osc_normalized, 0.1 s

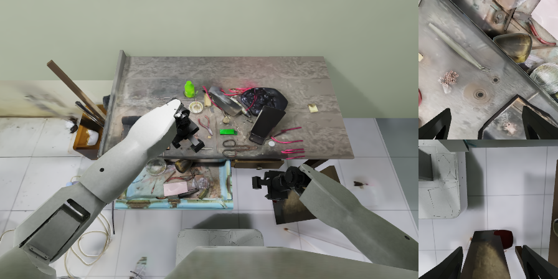R 330 -173 21, 1 26 -97, 100 -1 1, 59. L 508 164 112, 0 0 -100, -68 73 0, 70. Base. Head 0 66. Camera 162 60 879, 41 0 -91, 0 -100 0

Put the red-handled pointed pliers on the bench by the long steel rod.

done
